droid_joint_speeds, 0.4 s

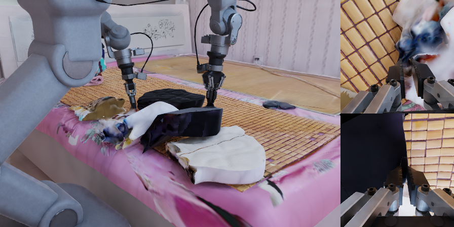R joints 51 65 -134 93 69 -16 -33, 407 -242 142, -12 0 -99, 99 -6 -12, 10. L joints -7 -44 84 -112 -117 28 -40, 303 92 70, 3 -21 -98, -45 -87 18, 10. Camera -481 -1021 497, 63 71 -32, 75 -66 0

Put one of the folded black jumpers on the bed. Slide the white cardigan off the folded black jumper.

[-0.15, 0.16, 0.18, -0.39, -0.25, 0.14, -0.15, 1.00, 0.00, 0.00, 0.00, 0.00, 0.00, 0.00, 0.00, 1.00]
